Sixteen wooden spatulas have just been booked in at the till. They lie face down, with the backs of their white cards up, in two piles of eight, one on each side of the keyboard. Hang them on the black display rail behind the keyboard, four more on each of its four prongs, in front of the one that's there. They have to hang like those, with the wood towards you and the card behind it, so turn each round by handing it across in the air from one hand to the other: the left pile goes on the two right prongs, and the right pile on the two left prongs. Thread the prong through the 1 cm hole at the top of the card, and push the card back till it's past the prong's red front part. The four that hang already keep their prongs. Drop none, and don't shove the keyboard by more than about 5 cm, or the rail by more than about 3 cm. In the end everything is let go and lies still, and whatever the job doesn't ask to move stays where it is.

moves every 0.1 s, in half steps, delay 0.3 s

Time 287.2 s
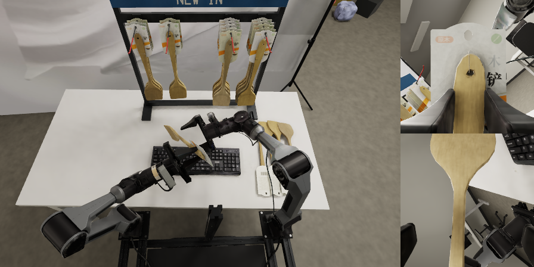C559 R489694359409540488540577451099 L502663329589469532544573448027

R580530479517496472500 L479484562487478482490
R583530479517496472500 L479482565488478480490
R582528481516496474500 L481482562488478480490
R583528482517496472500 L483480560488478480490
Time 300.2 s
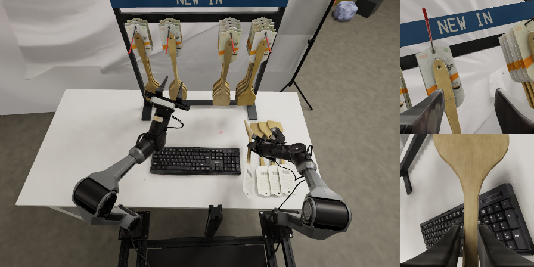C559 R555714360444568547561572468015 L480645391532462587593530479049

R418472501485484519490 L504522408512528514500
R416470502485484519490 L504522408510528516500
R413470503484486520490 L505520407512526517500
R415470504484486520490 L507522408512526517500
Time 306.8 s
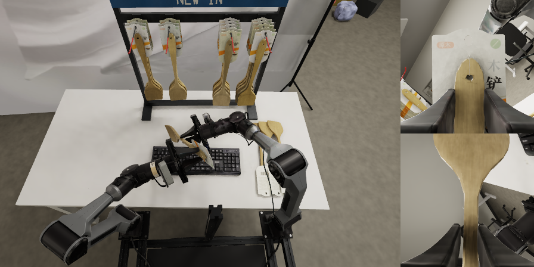C559 R484693358407534486536577447015 L503663328595481525531576442027

hold
R501500498501500498540
R501502498501500498540
R500502500501500498540
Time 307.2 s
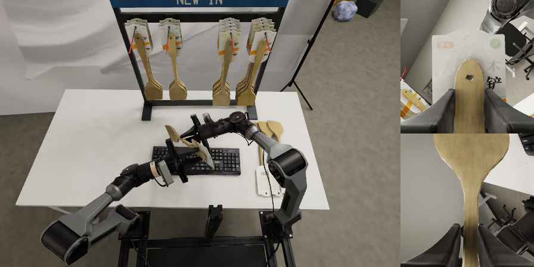C559 R484693358407534486536577447015 L503663328595481525531576442027

R502504501498500499540
R503506502498500499540
R503506502498500499528
R502506501498500499512
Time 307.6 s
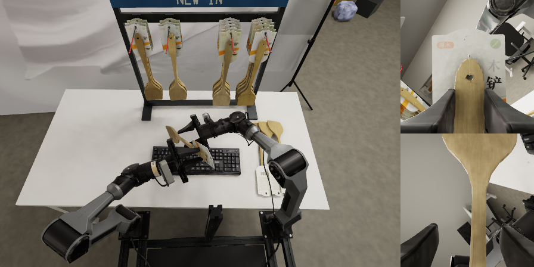C559 R484692358407534486536577448064 L503664329595482525529575441027

R500506500
R500504500
R500504500
R500504500
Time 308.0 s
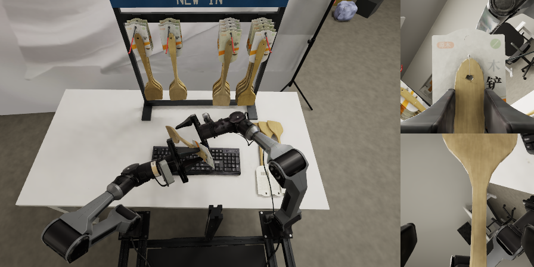C559 R484692358407534486536577448099 L503664329595482525529575441027

R506504502
R509504505501500498500
R537514504507500491500 L484490510498492493490
R564522503515500481500 L468484521496484489490
R578526498517498478500 L459480529494480485490
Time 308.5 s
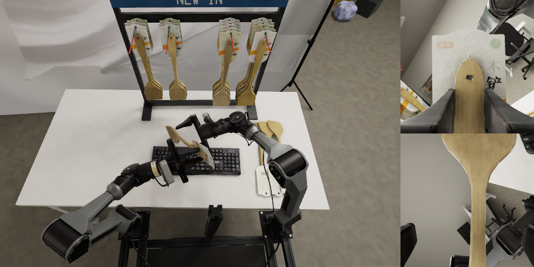C559 R484692358407534486536577448099 L503664329595482525529575441027

R584526490520496475500 L458480540491476483490
R586528484521496473500 L457480550488474480490
R576526484520496475500 L461480549488476480490
R578526483520496475500 L458482553488474480490
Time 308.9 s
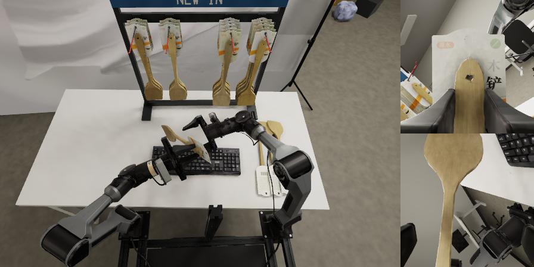C559 R493695359411543488544577453099 L499661332592477532538573443027

R583528482521496473500 L454482558488472480490
R578526483517496475500 L456484555489474481490
R581526482518496474500 L454484558489474481490
R583526482520498472500 L451482561488472480490
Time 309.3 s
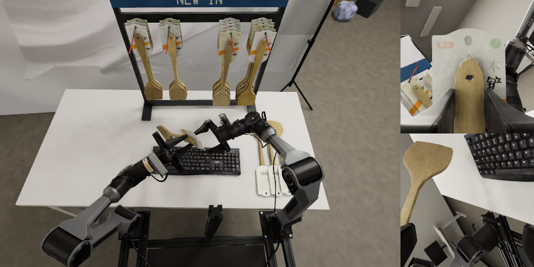C559 R505699357418557492555574462099 L493656339584468544553565446027

R581524482518498474500 L454484558487474482490
R582522484518498474500 L454482561487474482490
R585522486520498472500 L452480564485474480490
R580520487518498474500 L454482561487476482490
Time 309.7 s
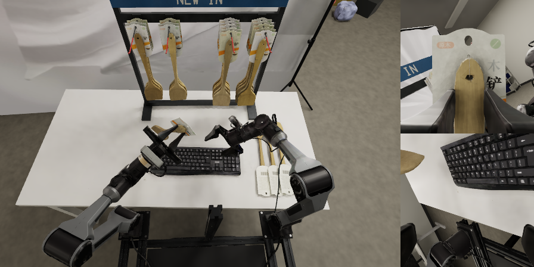C559 R516702354426567496565570469099 L487652345575462554566557451027

R584520488517498472500 L453480562485474480490
R588520486518498471500 L451478565485474480490
R582518486517498472500 L456480562487476482490
R585516483517498472500 L454480561484476482490
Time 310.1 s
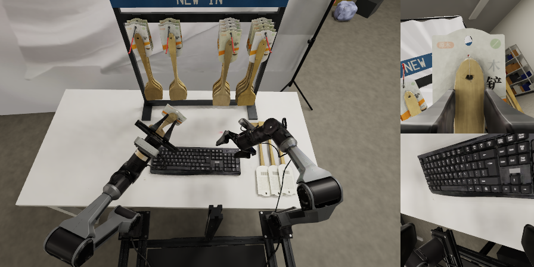C559 R531705352438578503576561478099 L479647355560457567579545459027

R588514486516498470500 L450480563484474482490
R582512486515498471500 L454484558484476482490
R585510486515498471500 L453486559484476482490
R588508483516498470500 L450484560482476481490
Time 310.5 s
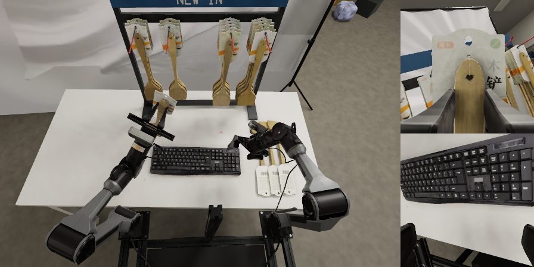C559 R544707350450586510584551483099 L471642364545455577588534468027

R582508484514496473500 L455486554484478482490
R583506482514496470500 L449486554485478480490
R587504480512496469500 L445488556483476479490
R582504481512496472500 L450490553484478482490
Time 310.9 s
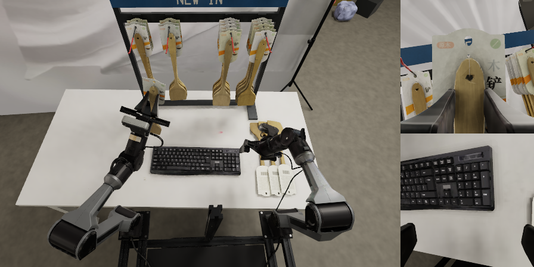C559 R558708348464592518592538488099 L463637372529456585595522478027

R583500479512496469500 L450492553484478482490
R584500478513496467500 L448492556487478482490
R577498480511496470500 L452496551488482483490
R581494478511496467500 L466502542490488490490
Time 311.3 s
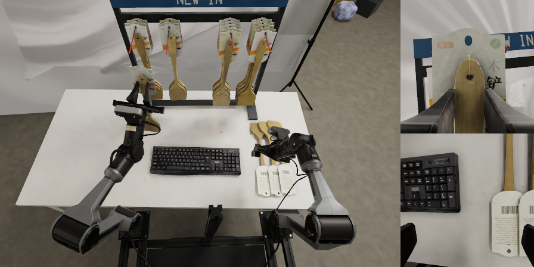C559 R571708346478595523597524492099 L455633380513459590599510490027

R580492477509496469500 L483506535492492497490
R576492476509496469500 L492508529493496499490
R551496481506498479500 L495510522
R541496484505498484500 L498510519
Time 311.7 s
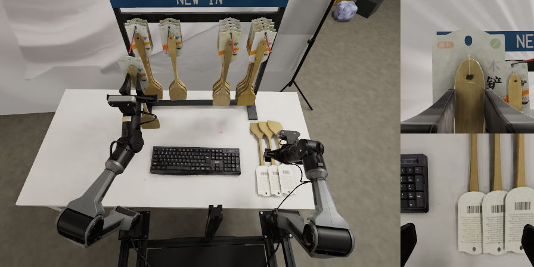C559 R583706342493595529599509495099 L447631387500463593600501500027

R537494486505498484500 L499510517497500500490
R537494486505498484500 L500508516
R533494488504500485500 L502508514
R527496491504500488500 L501504511497500500490
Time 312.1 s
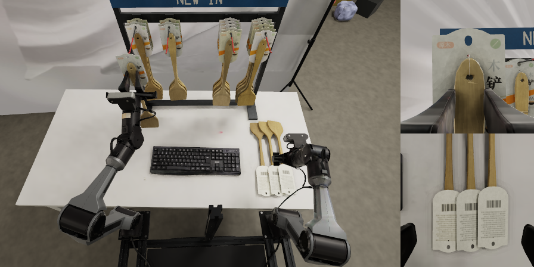C559 R591705340503595532600499496099 L446631389498464593600501502027

R523498493505500491500 L501502511
R522498492505498491500 L503504510
R521498493505498491500 L501508511
R522496495505498491500 L501510511
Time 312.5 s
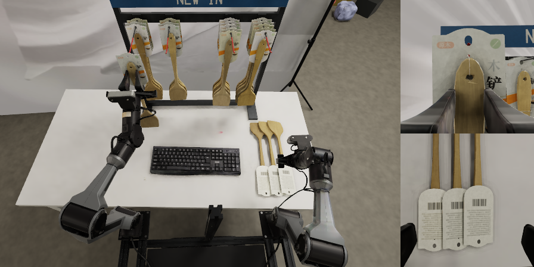C559 R596703338510594534600491496099 L446631391498464593600500503027

R518498497505500491500 L501508511497500500490
R513500500503500492500 L503508510
R509500502504500495500 L504506508
R505500504 L502506507
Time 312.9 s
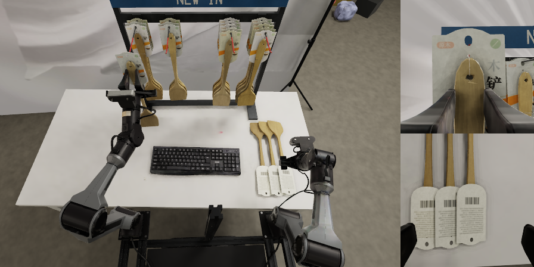C559 R599703336512593535599488497099 L445631391497464593600500503027

R503500505 L502506507
R503500505 L501506506
R503500502 L502504504
hold
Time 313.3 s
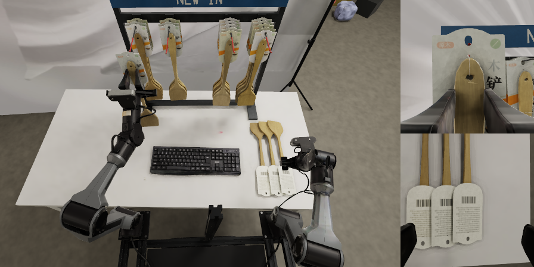C559 R599703336514593535599486497099 L445632392497465593600500503027

hold
hold
hold
R504514527503498505460 L500500503
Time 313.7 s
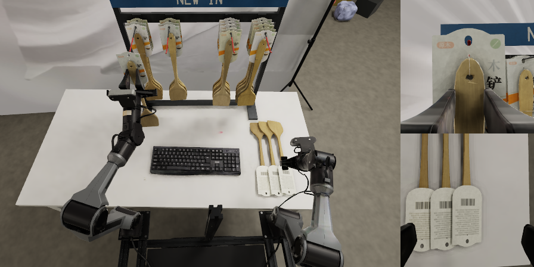C559 R600703336515592536599486496099 L445632392497465594600500503027

R509528553507498511460 L499502504
R511536573510498516460 L499502507499498502490
R508544583509498520477 L501502506
R507546585511496522490 L501500506
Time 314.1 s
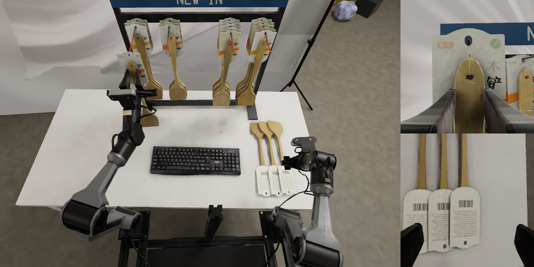C559 R600703337515592537599485496086 L446632392497465594600501503027

R506546582509496520500 L499500504
R506548582509496520500 L499500504
R508548580509498520500 L499500504
R509548581512498520500 L499502504
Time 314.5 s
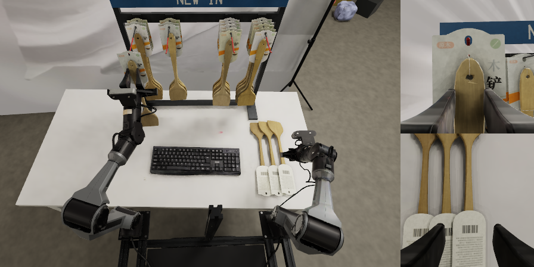C559 R603709349507591542600494497044 L446632393497466594600501503027

R509548581513498518500 L499502504
R509550581512498517500 L498502506
R509550579512500517500 L496500505
R508558570512500514500 L498500506
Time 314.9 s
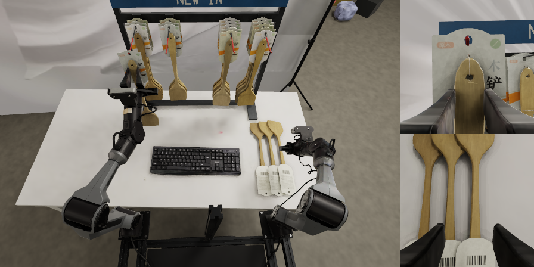C559 R604719362495589546600506500044 L446633394497466594600501503027

R506564563510500513500 L498500506
R504566559508500512500 L501500506500498500490
R503544541505500509500
R502540530505500507500 L499500504
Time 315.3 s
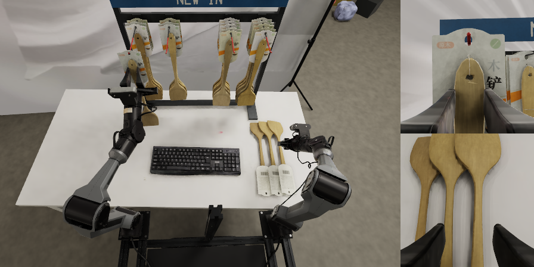C559 R605729373487585551599514501044 L445633395497466594600501504027

R500540523505500504500 L498500506
R498544519 L498502506
R494544513502500504500 L499500504500500500490
R491540508 L499498504
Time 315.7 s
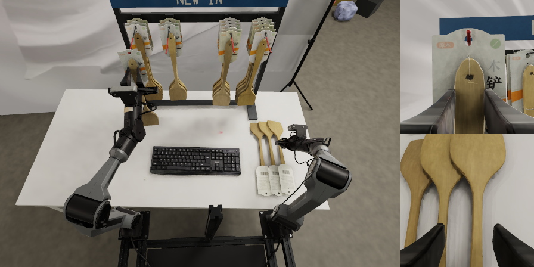C559 R606737378484583553598518502044 L445634396496467594600501504027

R491530505 L499496502
R492524504 L499498504
R490522503 L499500507
R489526501 L500498510500498500490
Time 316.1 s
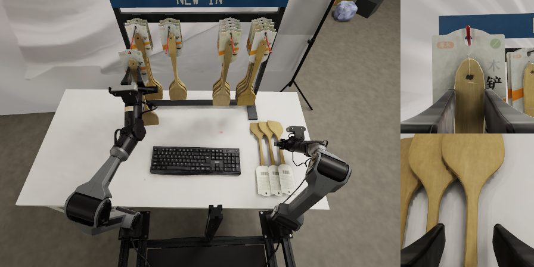C559 R606743380484582555598517502044 L445634397496467594600501504027

R489526501 L500498510
R487526500 L501498508
R487522500 L499498507
R487516500 L499498504
